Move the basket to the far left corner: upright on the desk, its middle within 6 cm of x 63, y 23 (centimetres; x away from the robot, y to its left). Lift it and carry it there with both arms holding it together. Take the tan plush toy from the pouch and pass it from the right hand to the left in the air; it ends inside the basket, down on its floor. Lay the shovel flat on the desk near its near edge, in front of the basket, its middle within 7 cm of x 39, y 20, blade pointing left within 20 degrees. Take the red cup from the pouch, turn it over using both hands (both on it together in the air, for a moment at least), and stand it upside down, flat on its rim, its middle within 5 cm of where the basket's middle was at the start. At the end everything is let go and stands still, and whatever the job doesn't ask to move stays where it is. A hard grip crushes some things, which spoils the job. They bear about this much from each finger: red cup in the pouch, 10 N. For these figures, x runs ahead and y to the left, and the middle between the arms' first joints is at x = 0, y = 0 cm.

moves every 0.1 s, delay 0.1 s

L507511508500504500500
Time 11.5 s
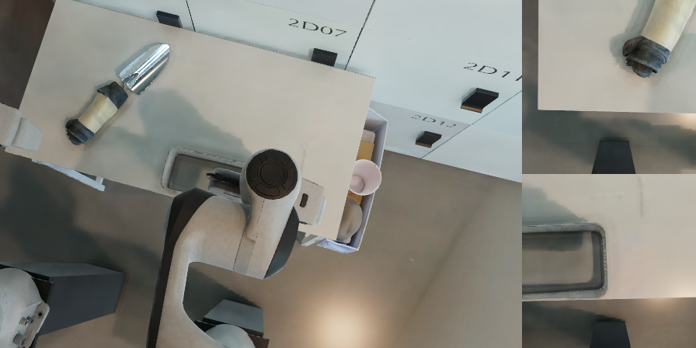C581 R502764279497600499595502470078e470675170 L379763311497600498596502472078e350675202

L515522517500509499500
L527541530500516499500
L536559539498520499500
L541571546497523500500
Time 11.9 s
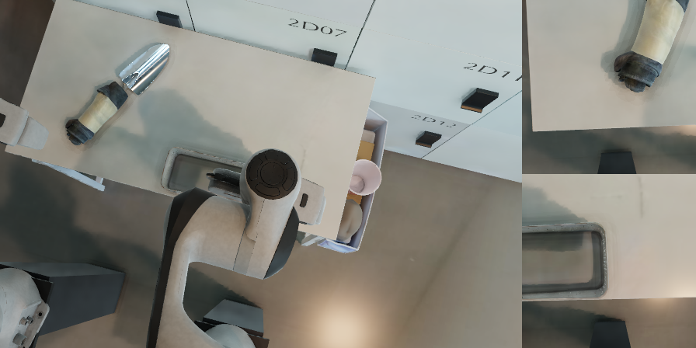C581 R502764279497600499595502470078e470675170 L383767316499600502593502463078e351673208

L544577550496524500500
L544577553496524500500
L543576554496523500500
L537571547496518500500
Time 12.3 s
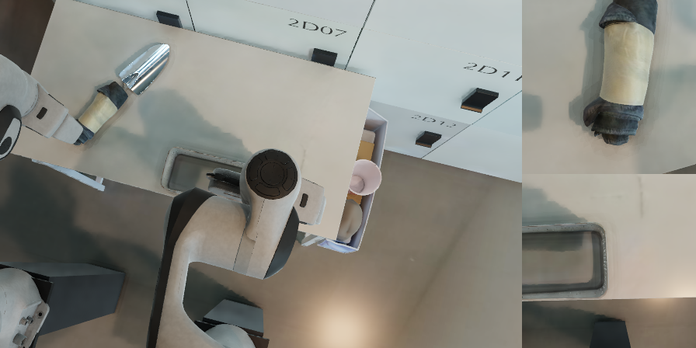C581 R502764279497600499595502470078e470675170 L395786327500600502581501442078e359669235

L532567540497514500500
L524557529498509500500
L518547521499506500500
L513536514499504500500
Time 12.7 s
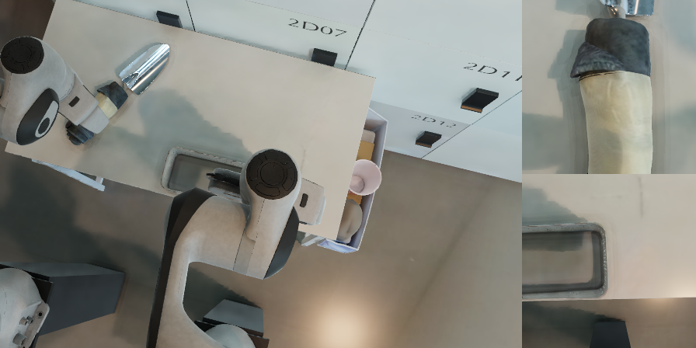C581 R502764279497600499595502470078e470675170 L403804338500600500573500431078e369673259

L510527510
L508520507
L507516505
L506514504
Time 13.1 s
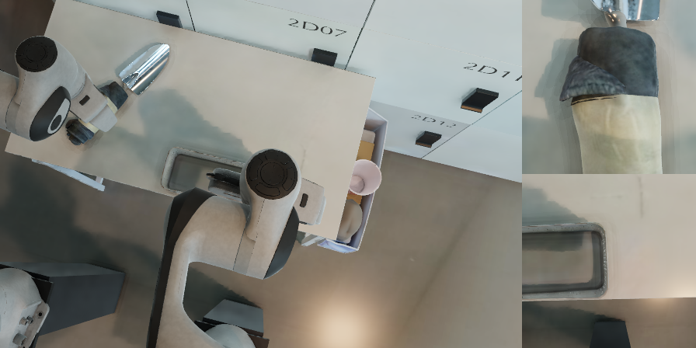C581 R502764279497600499595502470078e470675170 L405811340500600499572500430078e372677267

L505513504
L505513504
L505513504
L505511503
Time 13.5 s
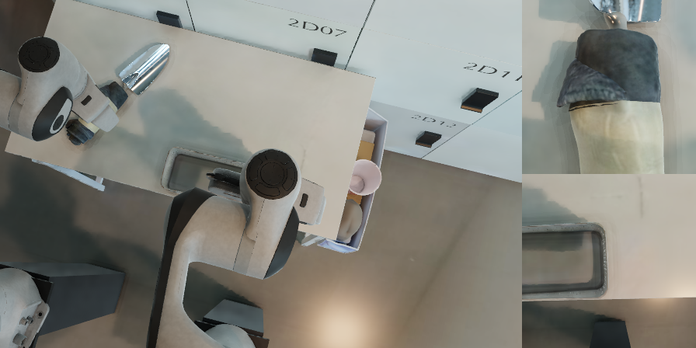C581 R502764279497600499595502470078e470675170 L405813341500600499572500430078e373678269

L505510503
L504509502
L504508502
L504508502
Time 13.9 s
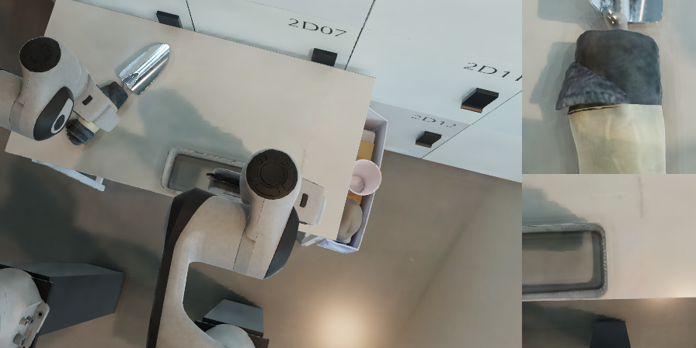C581 R502764279497600499595502470078e470675170 L405813341500600499572500430078e373678270

L504507502
L502505502
L501503502
hold
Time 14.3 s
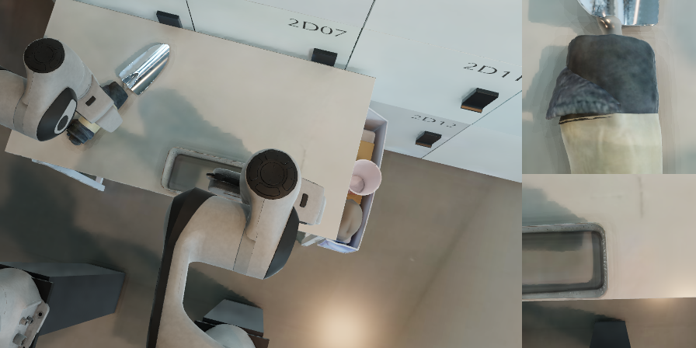C581 R502764279497600499595502470078e470675170 L407815341500600499571499430078e374679271

L499499500
L498498500
L498498499
L498498499
L498498499
L498498499
L498498499
L499498499
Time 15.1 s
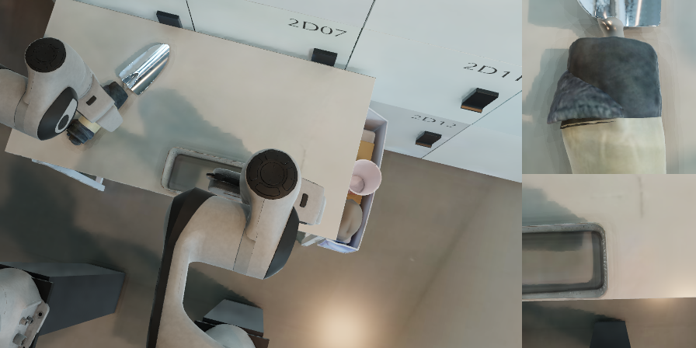C581 R502764279497600499595502470078e470675170 L407816342500600499571500429078e374680272

L499498499
L500498498
L500498498
L500498498
L500498498
L500498498
L499498498
L499499498
hold
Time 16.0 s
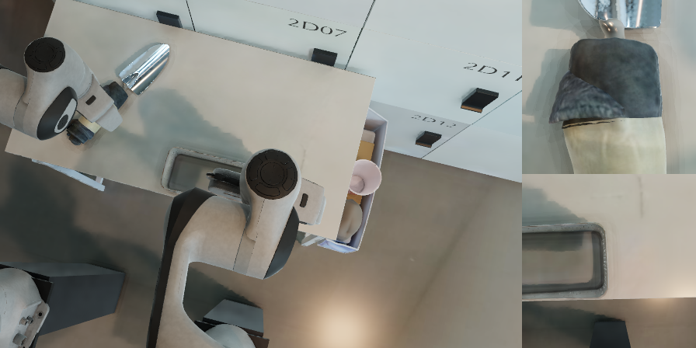C581 R502764279497600499595502470078e470675170 L407815342500600499571500429078e374680271

hold
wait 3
L504510502
L508520504
L509528504
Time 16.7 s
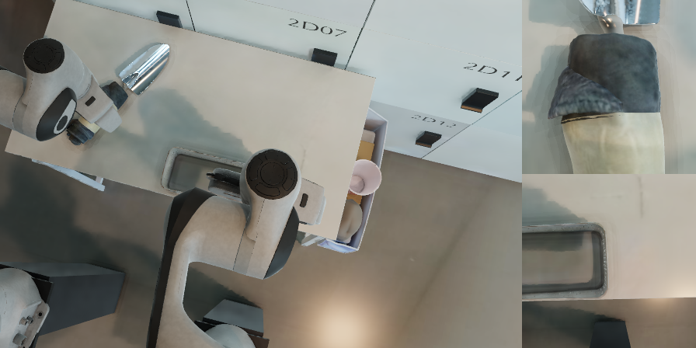C581 R502764279497600499595502470078e470675170 L406815341500600499571500429078e374680271

L509536505
L507537506
L506535507
L506528508
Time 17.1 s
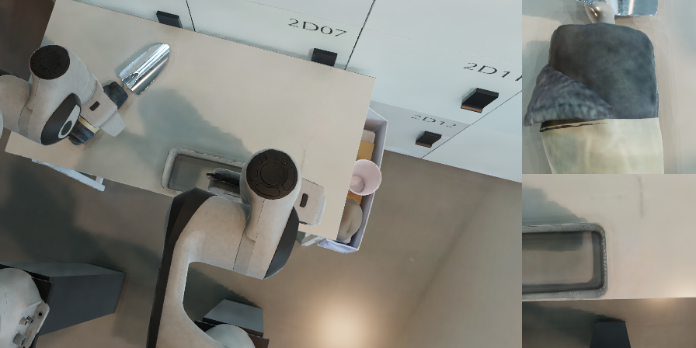C581 R502764279497600499595502470078e470675170 L407821340500600499570499429078e376682275

L506523509
L506518509
L505516508
L505515508
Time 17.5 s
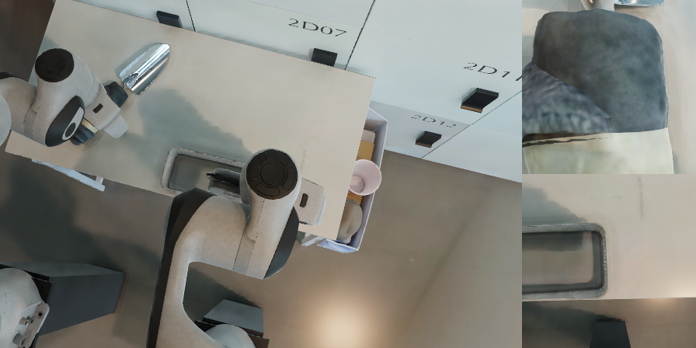C581 R502764279497600499595502470078e470675170 L408826340500600499570499429078e377685279

L505515508
L505514508
L505513508
L504512507
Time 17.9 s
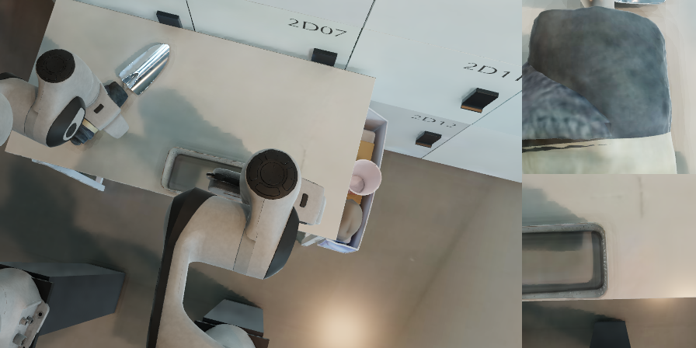C581 R502764279497600499595502470078e470675170 L408827340500600499570499429078e378686280

L504511507
L504510506
L503508505
L501505503500500500460
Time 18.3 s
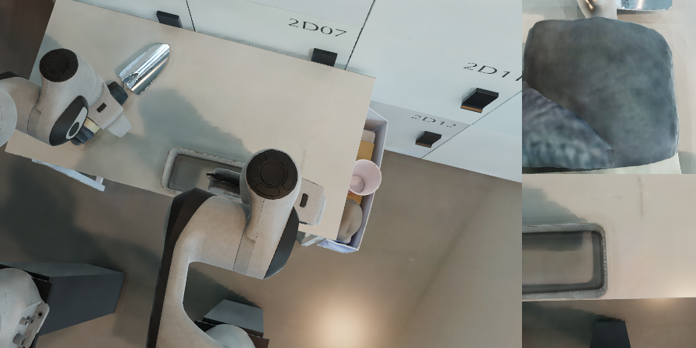C581 R502764279497600499595502470078e470675170 L409829342500600499571499429078e378687281

L499501502500500500460
L498498501500500500460
L497497500500500500460
L498497499500500500460
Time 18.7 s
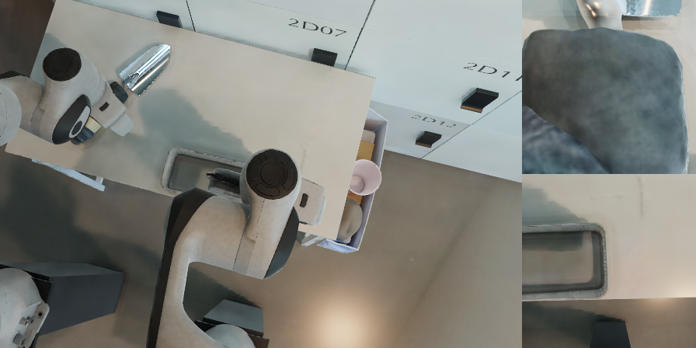C581 R502764279497600499595502470078e470675170 L409831342500600499571499429057e379688283

L499497499500500500460
L499497498
L500497498
L500497498
L500497498
L500497498
L500497498
L499497498
L499497499
L499497499
L499498499
L499498499
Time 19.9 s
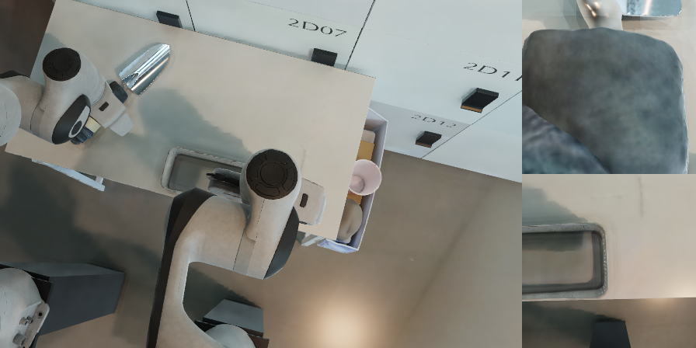C581 R502764279497600499595502470078e470675170 L409830342500600499571499429057e379688282

L499499499
hold
hold
hold
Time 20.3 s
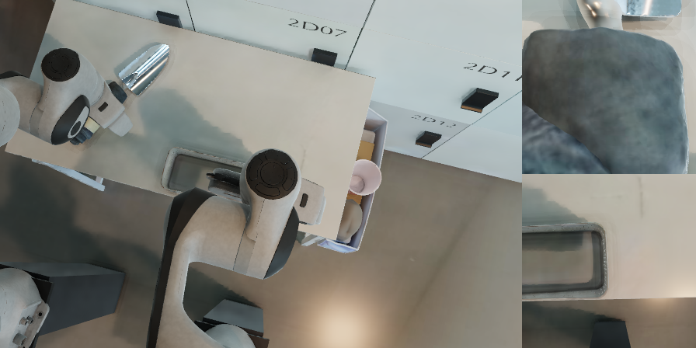C581 R502764279497600499595502470078e470675170 L409830342500600499571499429057e379687282

L500484500500499500490
L500468499
L499460492500487500490
L499456485500475500490
L499465478500465500490
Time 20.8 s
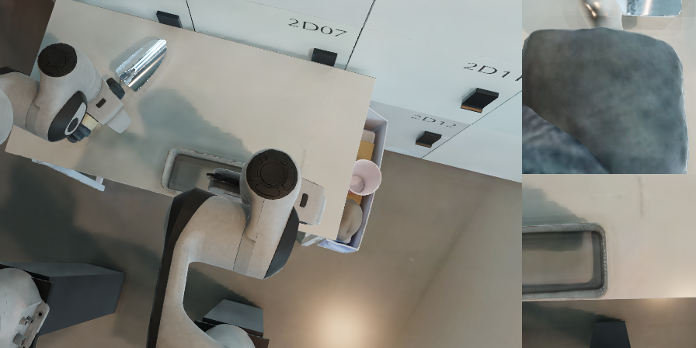C581 R502764279497600499595502470078e470675170 L409823342500600499575500433057e377684277

L500476474500460500490
L500485473500459500490
L500490474499458500490
L500492477499458499490
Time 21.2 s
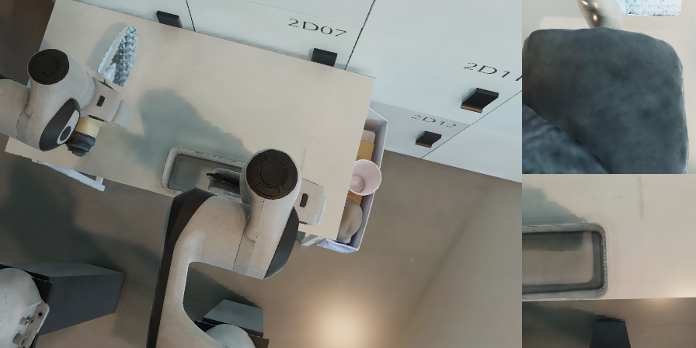C581 R502764279497600499595502470078e470675170 L408815336499600500594500466057e375678268

L500492480500457499490
L501494484500457499490
L502496486500457499490
L503498489500458499490
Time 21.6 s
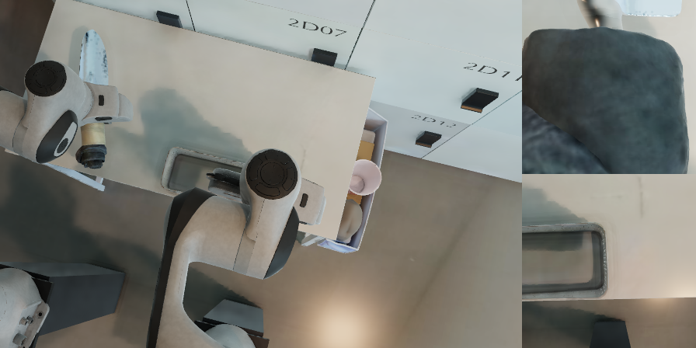C581 R502764279497600499595502470078e470675170 L408813330500600499600501509057e375676263

L504501492501458499490
L504502494501457500490
L505503495501457499490
L505503495501457499490
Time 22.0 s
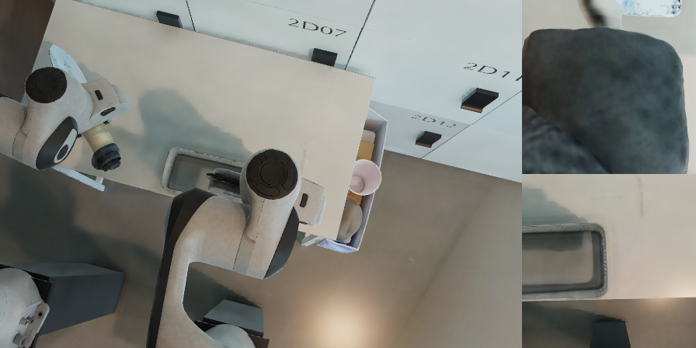C581 R502764279497600499595502470078e470675170 L408814327499600498587501549057e375675261

L505503495502458499490
L504503496502458499490
L505503496502458499490
L505510496502462499490
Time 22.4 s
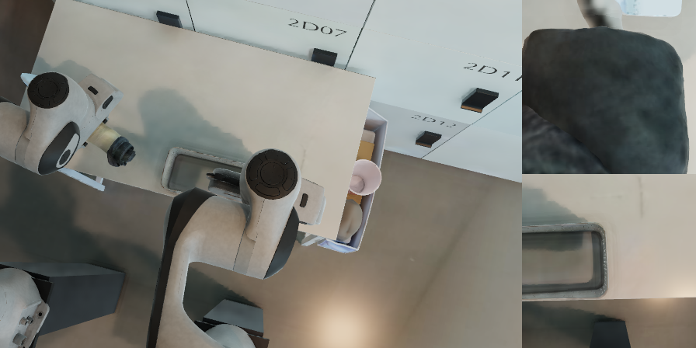C581 R502764279497600499595502470078e470675170 L409814325500600498559502581057e376675260

L505517497502466499490
L504527499502476499490
L502536502501485500490
L502538505501492501490
